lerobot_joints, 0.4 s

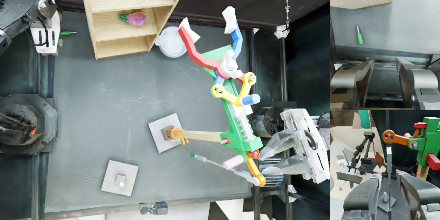R joints 0 -37 23 56 25 -53, -84 -102 477, -36 93 -4, 93 36 0, 22. L joints 63 -13 27 1 76 -122, 249 340 163, 2 1 -100, -100 -7 -2, 32. Camera -4 200 850, 6 -26 -96, -1 -97 26
{"right_j1.pos": -0.4, "right_j2.pos": -37.1, "right_j3.pos": 22.8, "right_j4.pos": 55.6, "right_j5.pos": 25.3, "right_j6.pos": -52.6, "right_grip.pos": 35, "left_j1.pos": 63.4, "left_j2.pos": -13.3, "left_j3.pos": 27.0, "left_j4.pos": 1.4, "left_j5.pos": 75.5, "left_j6.pos": -121.7, "left_grip.pos": 52}

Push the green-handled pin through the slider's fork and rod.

{"right_j1.pos": -0.4, "right_j2.pos": -37.1, "right_j3.pos": 23.0, "right_j4.pos": 55.6, "right_j5.pos": 25.3, "right_j6.pos": -52.6, "right_grip.pos": 35, "left_j1.pos": 70.2, "left_j2.pos": 1.6, "left_j3.pos": 27.1, "left_j4.pos": 1.0, "left_j5.pos": 61.5, "left_j6.pos": -118.3, "left_grip.pos": 53}
